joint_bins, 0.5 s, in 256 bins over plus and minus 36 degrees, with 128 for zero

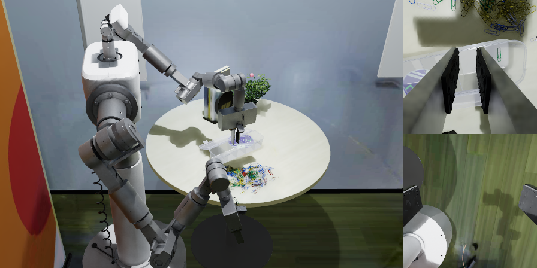R joints 122 -71 -82 -115 22 131 1, 403 -423 84, 28 1 -96, 1 -100 0, 94. L joints -138 -108 149 -74 -34 116 6, 496 72 124, -2 7 -100, -96 -27 0, 15. Camera 114 -1554 1297, 12 82 -56, 99 -14 0

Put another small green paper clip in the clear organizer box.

128 128 128 128 128 128 128 255 144 120 108 151 160 104 164 38
